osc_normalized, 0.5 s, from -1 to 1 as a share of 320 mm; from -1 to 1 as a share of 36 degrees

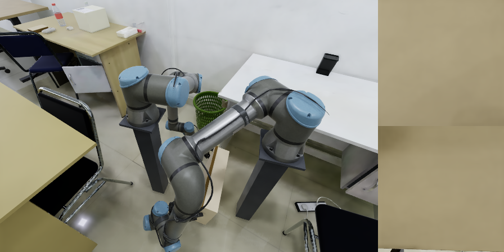R -171 -39 184, 50 -80 -33, 4 -36 93, 88. L 265 -39 177, -49 -86 -16, -1 19 -98, 88. Camera -532 -86 1314, 66 21 -72, 30 -95 0

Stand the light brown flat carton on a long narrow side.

[-0.041, -0.052, -0.016, -0.052, -0.013, -0.032, -1.00, -0.044, -0.076, -0.009, -0.053, -0.003, -0.026, -1.00]
